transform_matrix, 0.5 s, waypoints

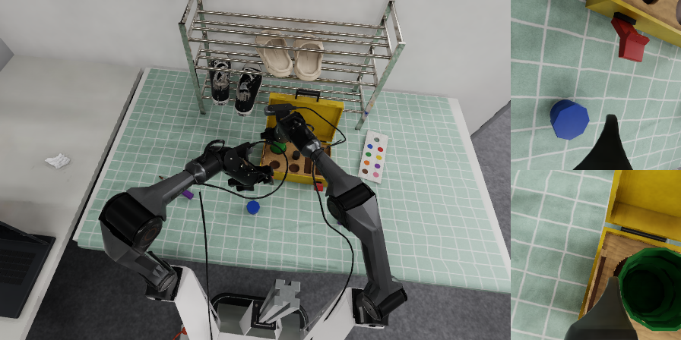R 483 5 114, 45 10 -89, 23 -97 1, 56. L 288 48 128, 17 -46 -87, 16 -86 49, 61. Camera -117 40 910, 50 3 -87, 11 -99 3
right matrix: 0.863 0.234 0.449 0.483 0.213 -0.972 0.098 0.005 0.459 0.011 -0.888 0.114; gripper: 0.056
left matrix: 0.972 0.162 0.172 0.288 0.225 -0.858 -0.463 0.048 0.073 0.488 -0.870 0.128; gripper: 0.061

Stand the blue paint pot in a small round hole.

right matrix: 0.857 0.226 0.463 0.487 0.210 -0.974 0.087 0.004 0.470 0.023 -0.882 0.113; gripper: 0.015
left matrix: 0.914 -0.132 0.384 0.264 -0.019 -0.959 -0.284 0.060 0.406 0.252 -0.879 0.096; gripper: 0.060
